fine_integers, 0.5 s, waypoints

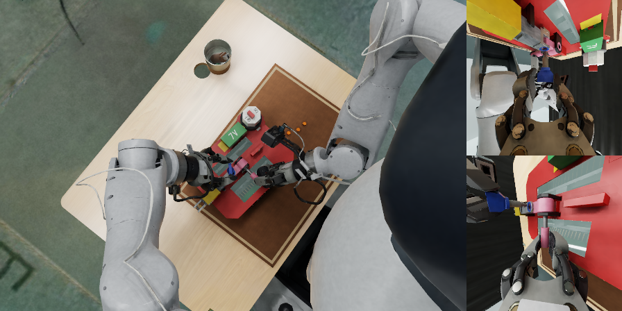R 240 -28 88, 56 60 -57, -8 -64 -76, 15. L 313 6 159, -54 -48 -69, 67 -74 0, 30. Camera 224 105 1109, 10 -14 -98, -80 -60 0
24030,-2760,8759,-22106,4002,-6387,1507,31280,581,15893,24752,9546,-10689,2974

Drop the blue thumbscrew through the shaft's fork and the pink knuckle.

24045,-2752,8770,-22085,4008,-6408,0,31079,523,15763,24594,9964,-10806,0
